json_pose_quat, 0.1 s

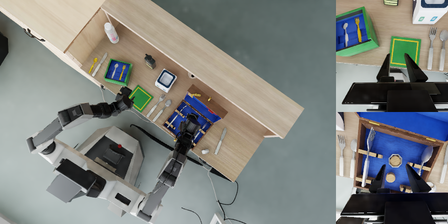R 504 -297 100, 49 7 -87, 12 -99 -1, 50. L 471 76 87, 68 1 -73, 0 -100 -1, 35. Camera 355 -239 1499, 10 6 -99, 51 -86 0
{"right": {"position": [0.504, -0.297, 0.100], "rotation": [0.021, -0.964, -0.058, -0.257], "gripper": 0.050}, "left": {"position": [0.471, 0.076, 0.087], "rotation": [0.006, -0.931, 0.004, -0.366], "gripper": 0.035}}

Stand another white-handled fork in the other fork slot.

{"right": {"position": [0.506, -0.297, 0.103], "rotation": [0.020, -0.962, -0.058, -0.267]}, "left": {"position": [0.452, 0.005, 0.080], "rotation": [-0.003, -0.929, 0.033, -0.370], "gripper": 0.037}}
